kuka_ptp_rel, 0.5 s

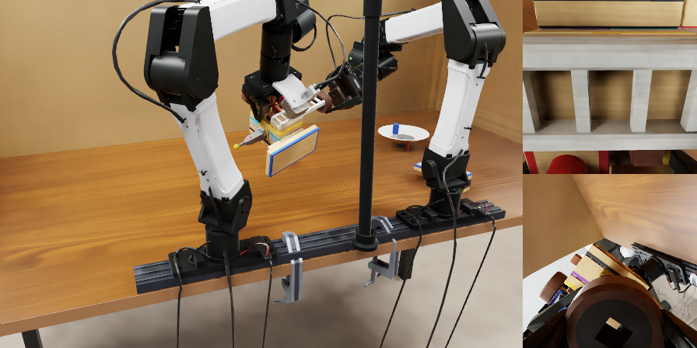R joints 6 85 68 -69 -65 31, 235 -65 239, -9 91 -41, -44 -41 -80, 51. L joints -53 70 77 -80 -16 106, 175 93 246, 39 -7 -92, -33 92 -21, 63. Camera -722 420 517, 87 -30 -40, -33 -95 -1

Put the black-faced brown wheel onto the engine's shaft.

R: PTP_REL {A1 1.63, A2 -2.83, A3 -2.88, A4 5.04, A5 -1.33, A6 7.63}
R: GRIP(11.0)
L: PTP_REL {A1 0.15, A2 0.01, A3 0.09, A4 -0.05, A5 0.02, A6 0.16}
L: GRIP(22.7)
